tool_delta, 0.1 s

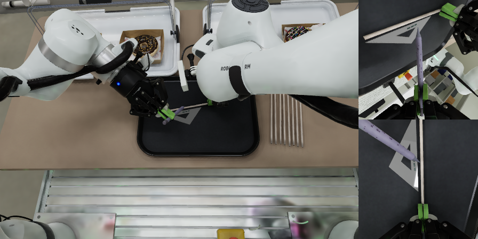R 52 694 393, -16 99 -3, -17 1 99, 3. L -70 615 309, 71 52 -47, 69 -64 33, 9. Camera 712, -6 90 43, 100 7 0

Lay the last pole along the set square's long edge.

R500500500500500500497 L507499505500500500491
